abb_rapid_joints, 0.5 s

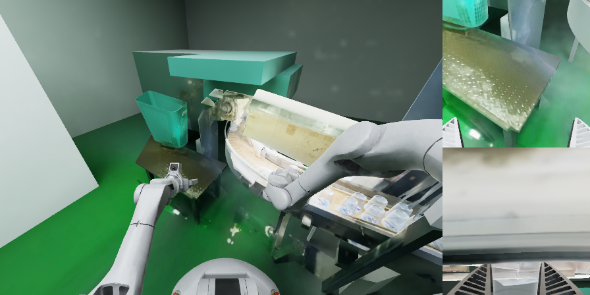R joints 13 -18 -153 -84 -35 -63 57, 537 -355 53, 73 -55 -42, 61 79 2, 51. L joints 67 0 1 -102 1 54 -1, 525 215 16, 78 -2 -62, -3 -100 0, 119. Base. Camera -115 23 640, 84 0 -54, -1 -100 0
T_ROB_R: MoveAbsJ [12.5,-18.1,-152.6,-83.6,-35.5,-62.8,56.5], vmax, fine, tool0;
T_ROB_R: g_MoveTo 51.2;
T_ROB_L: MoveAbsJ [66.5,0.0,0.9,-101.8,0.6,53.8,-1.1], vmax, fine, tool0;
T_ROB_L: g_MoveTo 118.8;
Set_base [0.0,0.0,0.0];

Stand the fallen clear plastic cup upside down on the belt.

T_ROB_R: MoveAbsJ [11.6,-17.5,-152.5,-83.2,-35.4,-63.2,56.6], vmax, fine, tool0;
T_ROB_R: g_MoveTo 45.9;
Set_base [-0.2,-0.1,0.0];
